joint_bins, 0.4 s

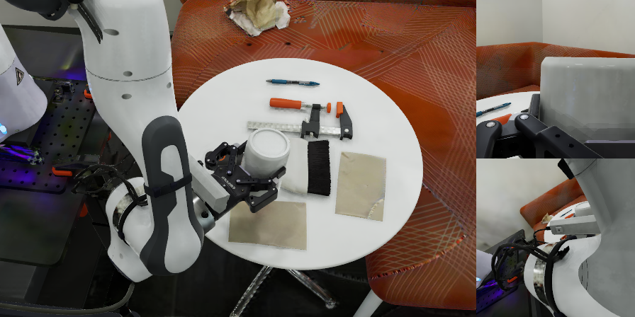R joints -13 55 -23 -119 109 72 12, 552 -74 168, 66 75 4, 75 -66 0, 87. Camera 557 -610 931, -7 56 -82, 99 12 0

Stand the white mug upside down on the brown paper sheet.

108 164 133 171 126 105 132 133
